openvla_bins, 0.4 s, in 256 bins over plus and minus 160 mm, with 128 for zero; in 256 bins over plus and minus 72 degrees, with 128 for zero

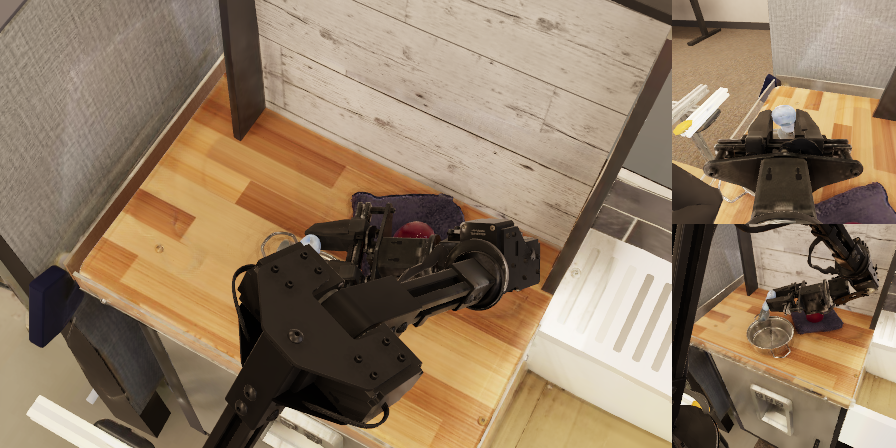R -13 25 808, -94 -2 33, 19 -86 48, 21. Camera 832, 0 -44 -90

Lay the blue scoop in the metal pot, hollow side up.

133 145 138 122 117 132 0
